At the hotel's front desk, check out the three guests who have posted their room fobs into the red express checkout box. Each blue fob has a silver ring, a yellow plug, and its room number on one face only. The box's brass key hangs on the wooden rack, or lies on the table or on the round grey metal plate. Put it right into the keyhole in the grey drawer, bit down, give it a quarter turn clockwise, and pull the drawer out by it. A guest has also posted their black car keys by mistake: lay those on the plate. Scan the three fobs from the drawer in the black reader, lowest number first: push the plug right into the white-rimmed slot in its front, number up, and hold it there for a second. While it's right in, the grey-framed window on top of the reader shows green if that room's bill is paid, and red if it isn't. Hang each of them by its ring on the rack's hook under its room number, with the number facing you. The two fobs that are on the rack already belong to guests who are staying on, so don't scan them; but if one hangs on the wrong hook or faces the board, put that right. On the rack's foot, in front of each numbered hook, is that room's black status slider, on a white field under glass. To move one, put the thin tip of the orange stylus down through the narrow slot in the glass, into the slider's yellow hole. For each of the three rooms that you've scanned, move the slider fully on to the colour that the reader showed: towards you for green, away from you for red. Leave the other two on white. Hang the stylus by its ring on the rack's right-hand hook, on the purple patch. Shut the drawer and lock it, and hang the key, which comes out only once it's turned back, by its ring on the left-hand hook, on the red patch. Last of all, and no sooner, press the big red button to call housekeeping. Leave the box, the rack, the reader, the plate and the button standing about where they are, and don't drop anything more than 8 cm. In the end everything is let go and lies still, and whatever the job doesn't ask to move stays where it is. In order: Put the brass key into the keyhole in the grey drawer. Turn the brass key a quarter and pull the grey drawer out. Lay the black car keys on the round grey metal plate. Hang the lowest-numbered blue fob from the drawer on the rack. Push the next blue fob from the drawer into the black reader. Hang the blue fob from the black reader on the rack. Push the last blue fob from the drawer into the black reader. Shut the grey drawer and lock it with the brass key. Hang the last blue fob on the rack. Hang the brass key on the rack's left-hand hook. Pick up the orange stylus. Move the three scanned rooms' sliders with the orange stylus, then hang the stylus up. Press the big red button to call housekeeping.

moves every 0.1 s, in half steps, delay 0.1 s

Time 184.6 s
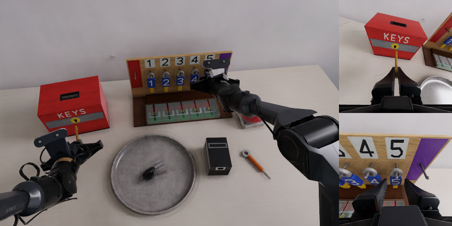C552 R538648401488551585599501513044 L434647338485558580589472537006

R497468447505498494500 L540412522508466406495
R491450437509494489500 L546404519506470404495
R463438434523480476500 L553400516504474402495
R438436437532468467500 L559400512502478402495
R408426442542456466500 L567416515492480401495
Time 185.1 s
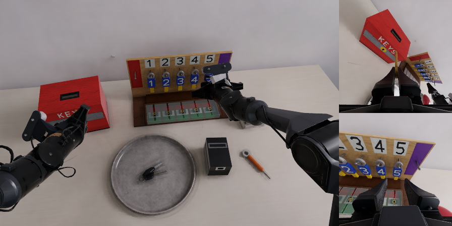C552 R535641389486547587597488522044 L442628344505557582540424551006

R387416446549450469500 L570432519486484402495
R371404446553446477500 L574442522478488401495
R363396443554444486500 L578448522474492401495
R358398433551440491500 L582446521470496402495
R357404421549438495500 L584440519468498402495
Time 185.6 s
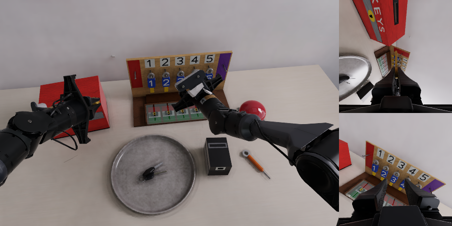C552 R510626378457523588578461548044 L455615350534553578477425562006

R361416403542438498500 L577434514469502410495
R367428392536436500500 L572432507470506418495
R383442389530440499500 L554448502478508441495
R397450391526444501500 L539462496484508458495
R427462414518458502500 L525482493492506479495
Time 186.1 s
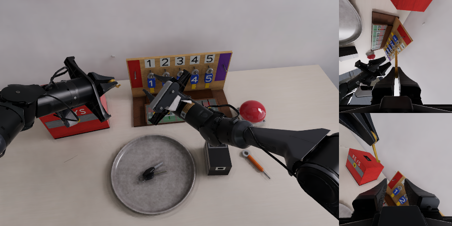C552 R485615359424507565551444565044 L466605354557543570444457571006

R451472435512470503500 L515490493497506490495
R474478461506484505500 L511496493498506496495
R486480478504492504500 L511496493498506498495
R493482487501496506500 L511496491498506498495
R495482489501498506500 L511498491500506498495
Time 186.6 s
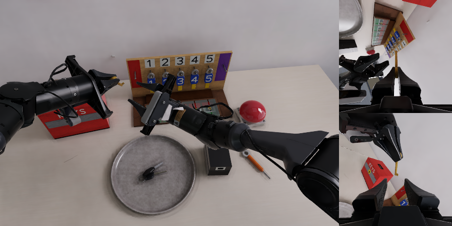C552 R479613353417505556543441569044 L467604354559541570443461572006

R497482490501498506500 L509500493
R497482490501498506500 L505500494
R497486492 L502500496
R497490494
R498496498
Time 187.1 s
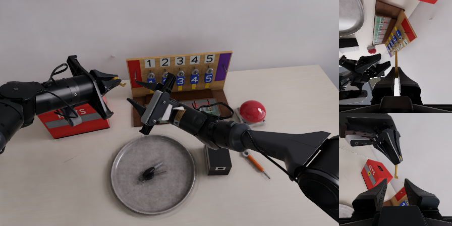C552 R478611351417503555543441569044 L468603353561541568444461573006

R500500500
hold
hold
hold
hold
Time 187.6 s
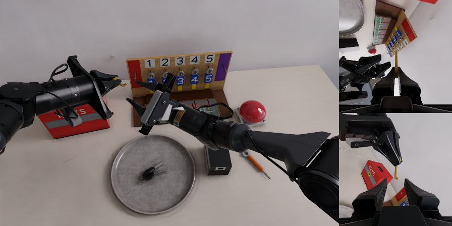C552 R478611351417502555544442569044 L468604353561541568444461573006

hold
R487496505502498504481
R475494511503496508481
R457492524503496508491
R444496532501496508500
R451502529
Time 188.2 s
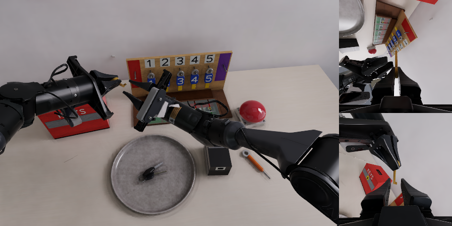C552 R473608354416496553546443568026 L468604353561541568444461573006

R463508522
R480516514
R491516511
R495516508
R497516508
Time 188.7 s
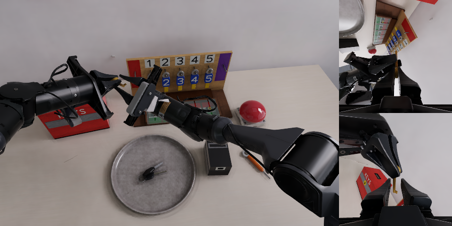C552 R469607356415495553546444569026 L468604353561541568444461573006

R497516506
R497516506
R497514506
R498508504
R498504502
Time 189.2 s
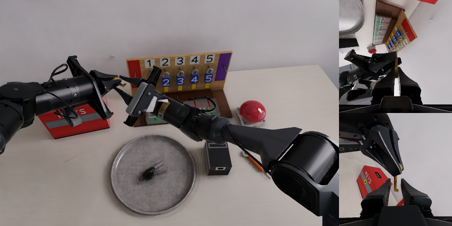C552 R468609357415497553546444569026 L468604353561541568444461573006

hold
hold
R500500500502500500475
R500500500502500500475
R500498500502500500489
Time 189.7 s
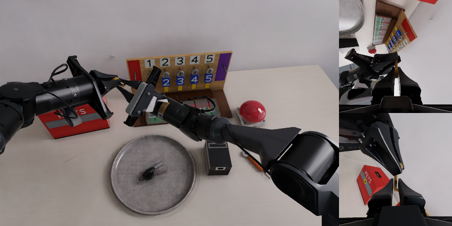C552 R468610357415497553546444569006 L468604353561541568444461573006

R500498498502500500495
R500498498502500500495
R500498498500500500495
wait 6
L500500500500500500520
L500500500500500500520
L500500500500500500514
hold
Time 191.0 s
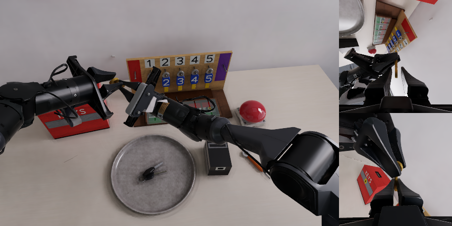C552 R468610357415497553546444569006 L468604353561541568444461573025

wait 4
L498500498
L489492487
L478488476
L466480460
L459478449
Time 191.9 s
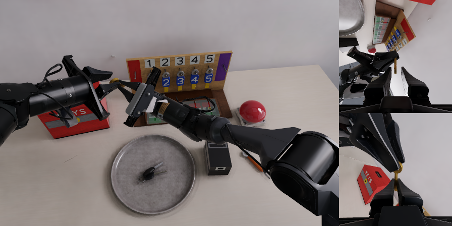C552 R468610357415497553546444569006 L465601350561540569443461572025

R499506508498502502495 L466484456
R501512514494506503495 L475492467
R500538538479514510495 L488502481
R500568562466524517495 L493508489
R503610583450534521495 L496510496
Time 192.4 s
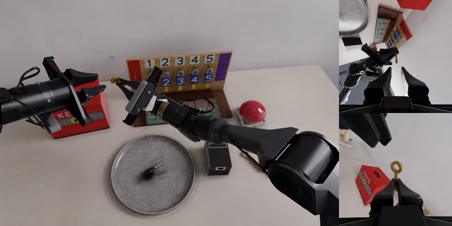C552 R468613361419497559553452570006 L460597344561539569443460572025

R508638593439540526495 L498508496
R513650586439540526495 L498508498
R518652576441540526495 L498508498
R518624558454532521495 L500506498
R515596546464526518495 L500504498
